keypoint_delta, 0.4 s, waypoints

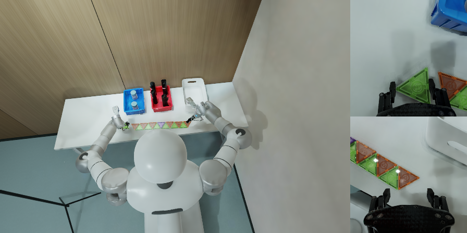R 114 1295 758, -23 95 22, 84 7 54, 70. L -443 1343 731, -12 93 36, 91 -5 42, 59. Camera 1385, -1 85 52, 100 2 0

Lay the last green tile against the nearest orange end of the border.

R512479489496500499504501503 L526504496489498504505502495
